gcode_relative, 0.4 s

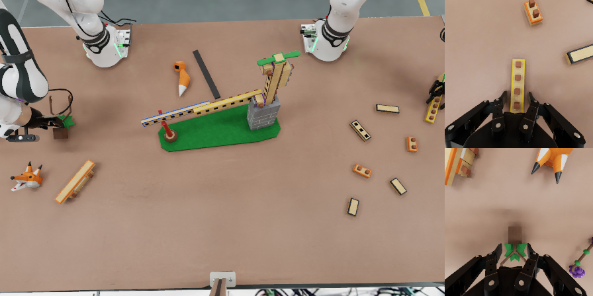R 400 -667 77, -20 1 -98, 3 -100 -1, 62. L 311 947 17, 22 -13 -97, -50 -87 1, 56. Camera 867 30 1046, -34 -1 -94, 2 100 -2

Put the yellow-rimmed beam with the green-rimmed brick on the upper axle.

T2 G91 G1 X-0.2 Y0.3 Z-0.3 A0.0 B0.0 C0.0 S0.0
